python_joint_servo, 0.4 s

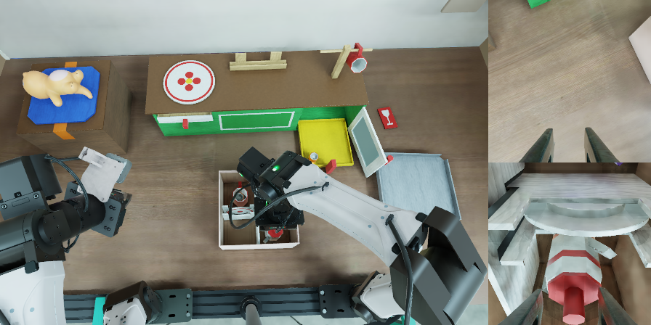R joints 43 98 66 -66 -9 43, 170 -51 88, -23 1 -97, 0 -100 -1, 33. L joints 18 57 62 -72 20 39, 214 261 230, 46 -20 -87, -40 -92 0, 19. Camera 68 28 791, 35 -1 -94, -3 -100 0
right.servo_j([0.759, 1.711, 1.147, -1.159, -0.154, 0.743])
right.gripper.move(0.033)
left.servo_j([0.316, 0.993, 1.075, -1.252, 0.350, 0.672])
left.gripper.move(0.019)

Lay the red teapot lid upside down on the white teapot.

right.servo_j([0.761, 1.717, 1.120, -1.141, -0.155, 0.746])
right.gripper.move(0.032)
left.gripper.move(0.020)
